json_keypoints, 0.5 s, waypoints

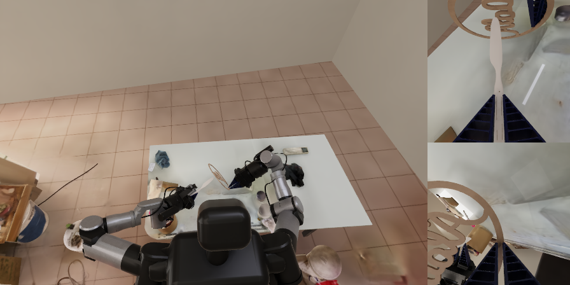R 407 -106 97, -13 72 -68, -59 -61 -53, 9. L 378 87 123, 55 -60 -58, -81 -54 -21, 13. Camera -114 6 1310, 56 -3 -83, -7 -100 -2
{"right": {"points": [422.9, -192.5, 178.1, 415.4, -97.2, 104.2, 398.3, -114.6, 89.1]}, "left": {"points": [312.4, 159.2, 192.8, 364.6, 77.7, 119.9, 391.7, 95.8, 126.7]}}

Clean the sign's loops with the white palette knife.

{"right": {"points": [460.2, -203.8, 188.0, 462.5, -140.4, 85.6, 456.5, -157.4, 76.9]}, "left": {"points": [303.3, 151.9, 179.3, 366.5, 95.6, 93.7, 379.3, 110.9, 95.4]}}
